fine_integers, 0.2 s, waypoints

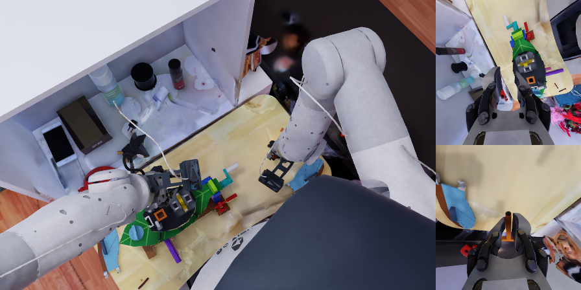R 283 -292 49, 18 1 -98, 91 39 17, 12. L 340 32 263, 4 -47 -88, -89 38 -24, 25. Camera 131 39 1150, 25 -17 -95, -57 -82 0
28257,-29242,4896,16546,24961,1567,1177,34026,3153,26312,15104,-24169,6290,2523

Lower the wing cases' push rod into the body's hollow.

28553,-27927,6693,12376,26156,2398,0,36062,2466,27732,11395,-25785,7453,3578
